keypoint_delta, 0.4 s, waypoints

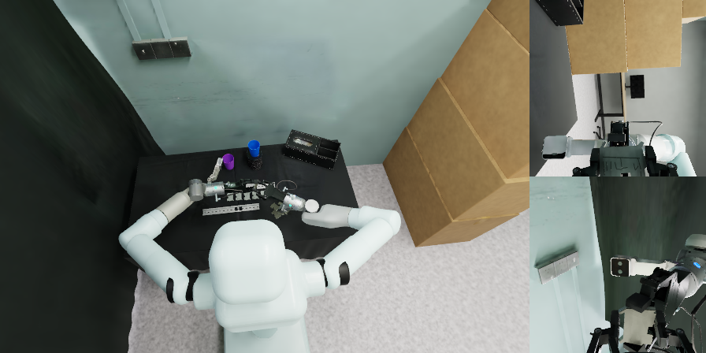R -57 1100 616, -91 -7 41, -41 2 -91, 36. L -73 1091 621, 98 12 17, 12 -99 -1, 47. Camera 1336, -2 85 52, 100 2 0

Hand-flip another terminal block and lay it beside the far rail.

R500500500505499510496499490 L500500500499510500501489499
